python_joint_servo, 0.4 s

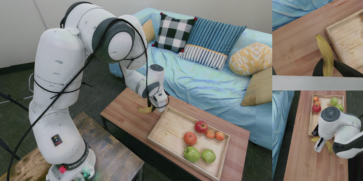R joints -13 25 4 -136 -5 163 62, 487 -75 94, 0 0 -100, -38 -93 0, 31. Camera -19 -361 875, 53 44 -73, 63 -78 -1
arm.servo_j([-0.234, 0.442, 0.064, -2.380, -0.080, 2.845, 1.084])
arm.gripper.move(0.031)

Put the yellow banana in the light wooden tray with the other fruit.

arm.servo_j([-0.503, 0.410, 0.135, -2.268, -0.106, 2.700, 0.487])
arm.gripper.move(0.029)
